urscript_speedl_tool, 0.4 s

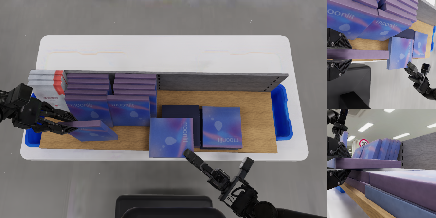R 81 857 105, -77 0 64, 0 100 0, 19. L -288 732 179, 71 70 -10, -2 -12 -99, 18. Camera 1002, 0 95 30, 100 0 0

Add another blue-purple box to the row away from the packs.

speedl(in_tool([-0.006, -0.070, 0.035, -0.04, -0.29, -0.40]), a=5) # right
rq_move(255) # right
speedl(in_tool([0.000, 0.000, 0.000, 0.00, 0.00, 0.00]), a=5) # left
rq_move(255) # left
